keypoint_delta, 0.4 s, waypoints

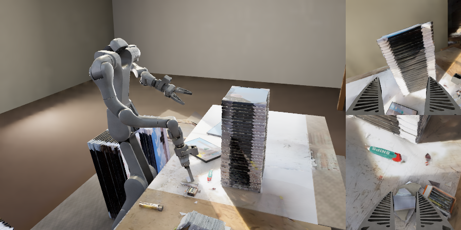R 119 1045 1702, 30 95 5, 12 1 -99, 59. L 97 610 2008, 88 35 -33, -44 29 -85, 119. Camera 1095, 0 34 94, 100 0 0

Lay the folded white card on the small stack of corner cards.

R502506501501501494500500503
